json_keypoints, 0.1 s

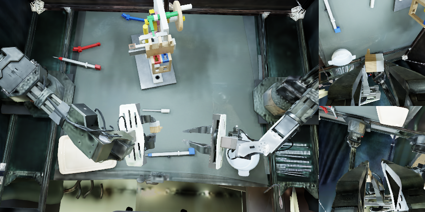R -191 -75 251, 20 86 -48, -96 6 -29, 20. L -179 22 306, 36 -38 -85, 93 15 33, 29. Camera -303 -5 972, 27 2 -96, 4 -100 -1
{"right": {"points": [-214.2, -178.1, 308.1, -171.6, -76.4, 256.6, -209.8, -74.2, 244.9]}, "left": {"points": [-222.4, 67.1, 408.2, -155.9, 25.2, 314.2, -201.8, 17.9, 297.8]}}

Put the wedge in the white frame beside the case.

{"right": {"points": [-202.6, -168.4, 294.4, -150.8, -79.5, 228.5, -195.3, -72.3, 219.4]}, "left": {"points": [-197.5, 84.6, 421.2, -144.2, 48.7, 319.4, -162.4, 42.5, 314.0]}}
